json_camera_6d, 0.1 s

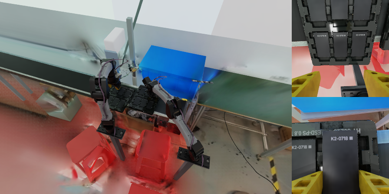R 73 -28 1284, 19 18 97, 93 29 -23, 44. L -256 -78 1154, -1 63 77, 94 27 -21, 57. Camera 1023, 0 -62 -78
{"right": {"position": [0.073, -0.028, 1.284], "rotation": [0.321, -0.940, 0.116, 0.928, 0.289, -0.234], "gripper": 0.044}, "left": {"position": [-0.256, -0.078, 1.154], "rotation": [0.348, -0.725, 0.595, 0.938, 0.274, -0.214], "gripper": 0.057}}

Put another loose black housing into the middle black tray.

{"right": {"position": [0.074, -0.021, 1.280], "rotation": [0.324, -0.935, 0.147, 0.931, 0.288, -0.225], "gripper": 0.000}, "left": {"position": [-0.256, -0.078, 1.154], "rotation": [0.348, -0.724, 0.596, 0.938, 0.274, -0.215], "gripper": 0.058}}
